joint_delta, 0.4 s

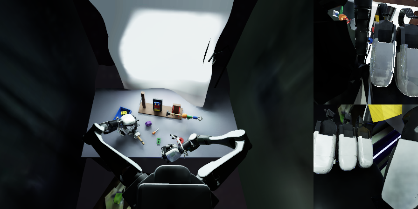R joints -47 -67 50 -98 47 -73, 231 4 38, 17 18 -97, 74 -68 1, 44, tips 42 111 74, 46 40 80, 22 79 11, 36 77 -2, 48 77 -19. L joints 69 -60 86 32 -64 19, 362 249 25, -40 -49 -77, 75 -67 3, 25, tips 21 -98 80, 21 -47 81, 16 -73 18, 32 -72 8, 49 -71 -4. Camera -127 50 1248, 51 3 -86, 6 -100 0

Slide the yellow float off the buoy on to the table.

R483482515512494479483t500500500 L500500500500500500485t500500500
